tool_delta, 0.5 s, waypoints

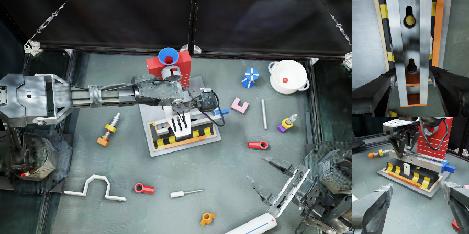R 216 781 149, -77 6 64, 64 -3 77, 60. L -9 854 303, 1 100 1, 26 1 -97, 40. Camera 943, 0 93 36, 100 0 0

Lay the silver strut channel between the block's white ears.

R500500500500499499500 L496501506499498500460
